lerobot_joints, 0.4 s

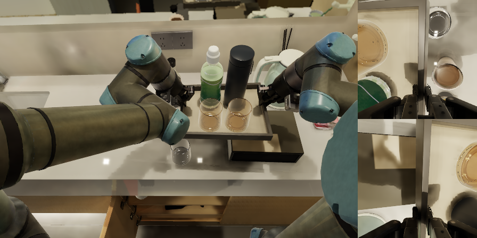R joints 73 -86 126 -141 -72 -14, 519 -244 214, 26 25 -93, -1 97 26, 14. L joints 51 -76 118 -154 -94 -38, 523 32 211, 24 -27 -93, 5 96 -26, 13. Camera 2 2 864, 57 5 -82, 2 -100 -4
{"right_j1.pos": 72.6, "right_j2.pos": -85.5, "right_j3.pos": 125.9, "right_j4.pos": -141.4, "right_j5.pos": -72.0, "right_j6.pos": -13.6, "right_grip.pos": 16, "left_j1.pos": 50.5, "left_j2.pos": -76.1, "left_j3.pos": 118.3, "left_j4.pos": -153.8, "left_j5.pos": -93.5, "left_j6.pos": -38.2, "left_grip.pos": 15}

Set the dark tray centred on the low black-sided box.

{"right_j1.pos": 69.4, "right_j2.pos": -84.3, "right_j3.pos": 126.9, "right_j4.pos": -142.4, "right_j5.pos": -71.5, "right_j6.pos": -16.8, "right_grip.pos": 0, "left_j1.pos": 48.2, "left_j2.pos": -73.5, "left_j3.pos": 117.4, "left_j4.pos": -155.7, "left_j5.pos": -92.6, "left_j6.pos": -40.4, "left_grip.pos": 0}
